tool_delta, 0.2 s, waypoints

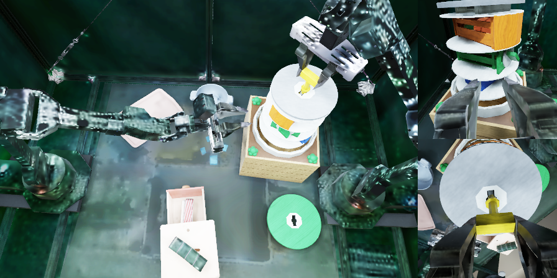R 223 505 374, 1 100 -1, 65 -2 -76, 42. L 95 649 348, 99 0 16, 16 1 -99, 27. Camera 927, 0 91 41, 100 -1 0

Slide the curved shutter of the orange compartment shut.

R499500501501500550458 L499500500500499500501
